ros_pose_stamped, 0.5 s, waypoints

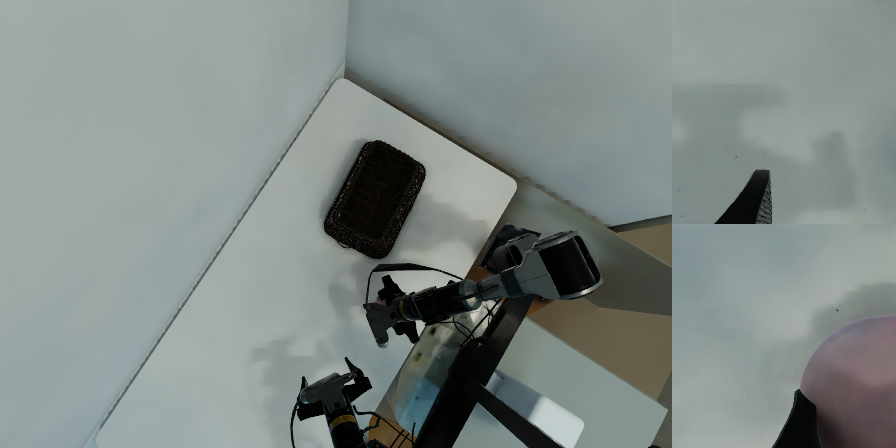R 189 -30 67, 17 24 -96, 84 -54 1, 62. L 243 162 151, 50 -31 -81, -55 -83 -3, 98. Camera 344 -33 1070, 7 -11 -99, -84 -55 0
right_pose: {position: {x: 0.1892, y: -0.0298, z: 0.0668}, orientation: {x: -0.866, y: -0.478, z: -0.131, w: 0.065}}
right_gripper: {position: 0.0622}
left_pose: {position: {x: 0.2433, y: 0.1622, z: 0.1515}, orientation: {x: 0.910, y: -0.279, z: 0.298, w: 0.078}}
left_gripper: {position: 0.0983}

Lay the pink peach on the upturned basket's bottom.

right_pose: {position: {x: 0.2680, y: -0.1300, z: 0.1606}, orientation: {x: -0.927, y: -0.344, z: -0.138, w: 0.052}}
right_gripper: {position: 0.0557}
left_pose: {position: {x: 0.2456, y: 0.1636, z: 0.1524}, orientation: {x: 0.915, y: -0.255, z: 0.300, w: 0.083}}
left_gripper: {position: 0.0990}
